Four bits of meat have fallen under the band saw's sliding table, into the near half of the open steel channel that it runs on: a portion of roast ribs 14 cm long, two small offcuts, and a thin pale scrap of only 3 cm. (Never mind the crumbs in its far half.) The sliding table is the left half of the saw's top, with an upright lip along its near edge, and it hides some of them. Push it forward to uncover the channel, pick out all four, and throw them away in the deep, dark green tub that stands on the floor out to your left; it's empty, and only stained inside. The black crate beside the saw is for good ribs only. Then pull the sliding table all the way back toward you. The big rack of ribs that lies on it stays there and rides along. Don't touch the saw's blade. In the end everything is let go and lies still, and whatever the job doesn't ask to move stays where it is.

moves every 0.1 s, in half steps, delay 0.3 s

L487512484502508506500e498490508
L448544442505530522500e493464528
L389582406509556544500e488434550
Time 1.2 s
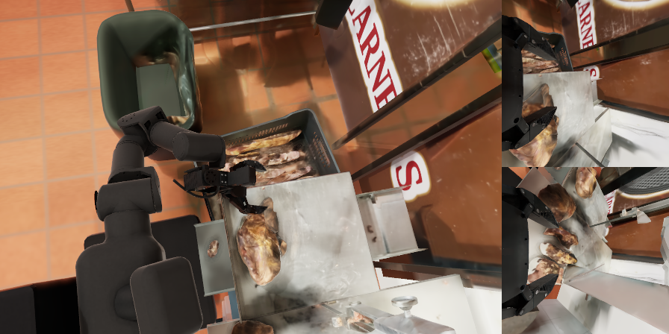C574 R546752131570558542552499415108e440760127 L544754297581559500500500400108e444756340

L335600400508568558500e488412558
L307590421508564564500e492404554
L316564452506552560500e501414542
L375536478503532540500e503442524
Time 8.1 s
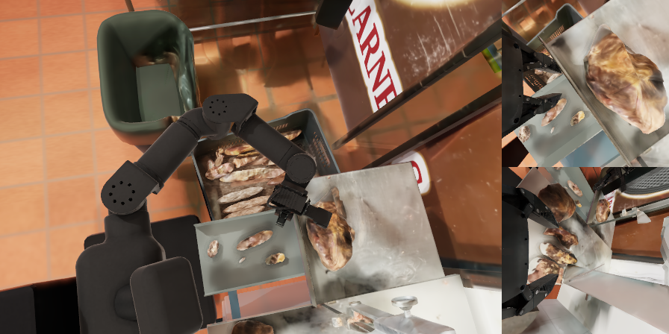C574 R546752131570558542552499415108e440760127 L560786283511599494457499410054e502713337

L458462485
L476476491
L494492498
hold
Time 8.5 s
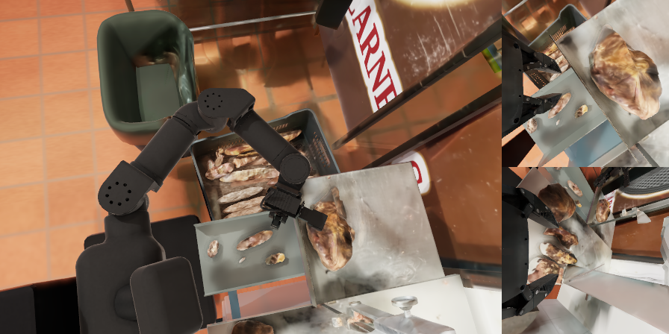C574 R546752131570558542552499415108e440760127 L553780280511599493457499410054e500709340

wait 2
L500502496e502500498
L501508484500496500500e506502496
L503516470498490500500e508504492
L501526458496486500500e510506490
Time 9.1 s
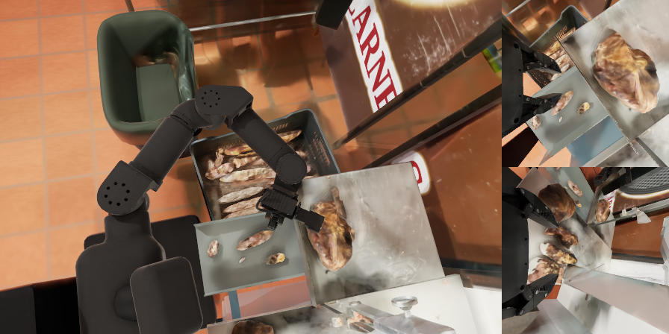C574 R546752131570558542552499415108e440760127 L552778279512599494457499410054e499707341

L500534450494482502500e512508488
L498538444494480502500e514510486
L498540440494480500500e517512485
L496542438494478500500e517514485
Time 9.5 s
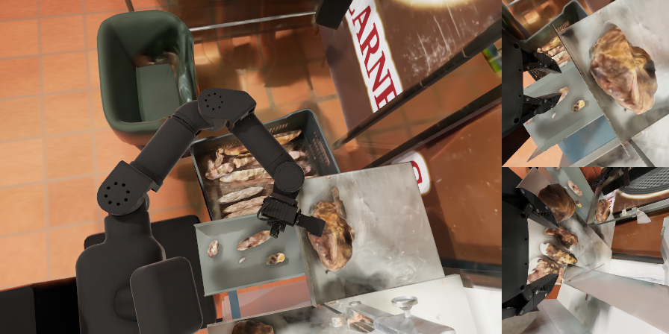C574 R546752131570558542552499415108e440760127 L553781273513599493466498406054e500708339

L494540440492478500500e517514483
L492540444492478498500e515512484
L492536450494478498500e515512484
L489534456494482500500e515512484
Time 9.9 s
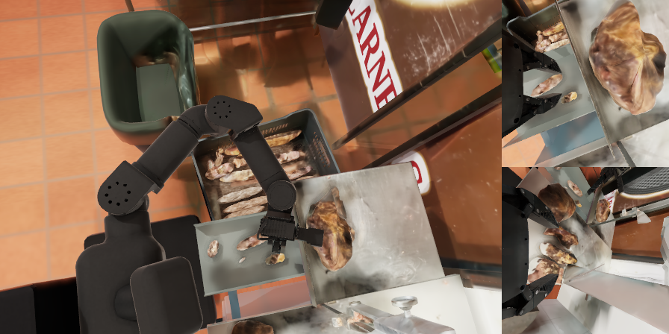C574 R546752131570558542552499415108e440760127 L554789260516598490483493402054e504710336

L491528464494484498500e510512486
L491524472496486498500e508510490
L491518478496490500500e506508490
L494510486498494500500e504504494
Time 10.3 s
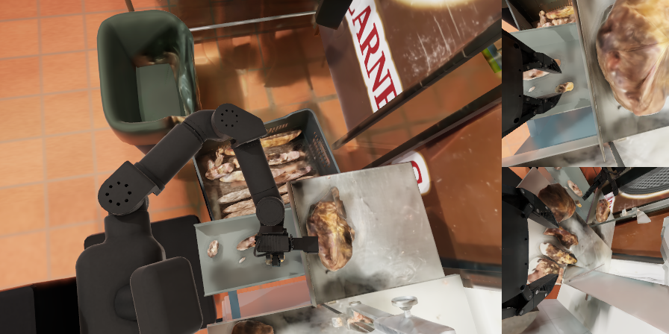C574 R546752131570558542552499415108e440760127 L554795251520597488498488401054e506712333

L496506494e502502498
L496504498
hold
hold
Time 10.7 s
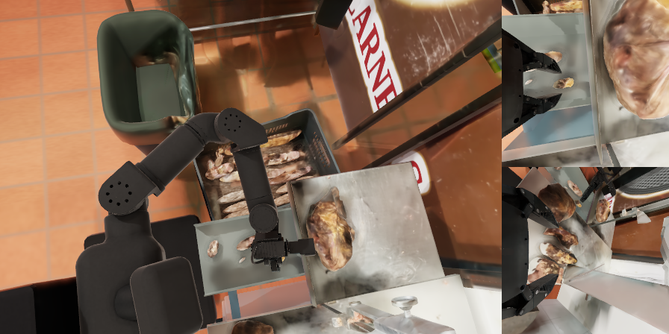C574 R546752131570558542552499415108e440760127 L553798247522597488505486401054e508713332

hold
L500512496500500500511
L504524496498500500511
L506530496498500502508
L506530498
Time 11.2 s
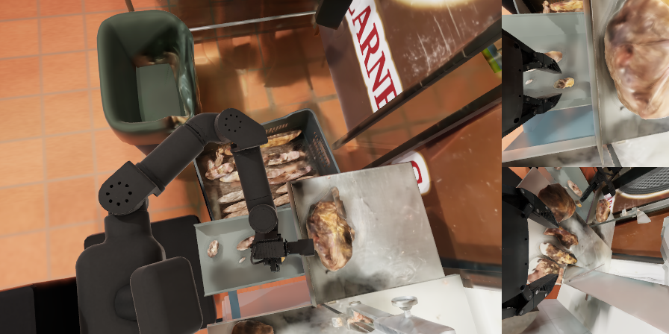C574 R546752131570558542552499415108e440760127 L553798247522597488505487401055e508713331

L506528494
L504530496
L504530496
L504526498
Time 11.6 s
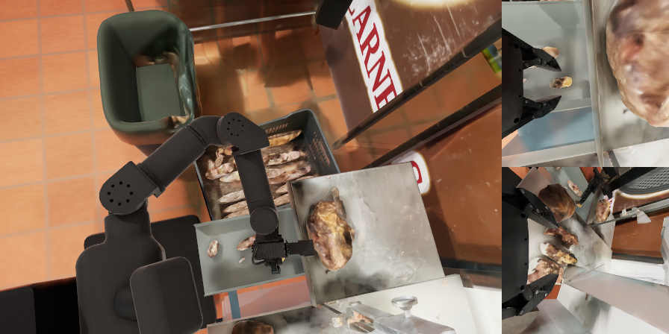C574 R546752131570558542552499415108e440760127 L554804246521597487505486401064e509716330

L502514498500500500460
L502504500500500500460
L502500500500500500460
L500500500500500500464
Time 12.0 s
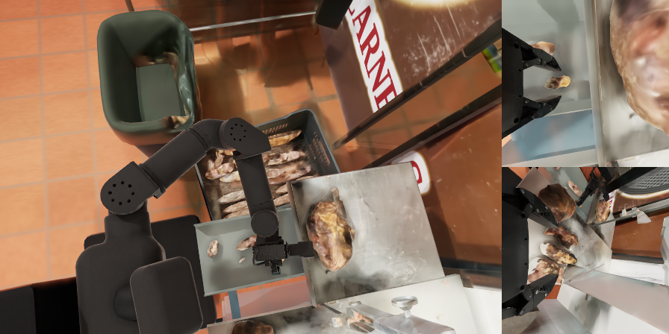C574 R546752131570558542552499415108e440760127 L555809246521597487505486401059e510718328

L500500500500500500472
L500500500500500500472
L500500500500500500472
L500452510
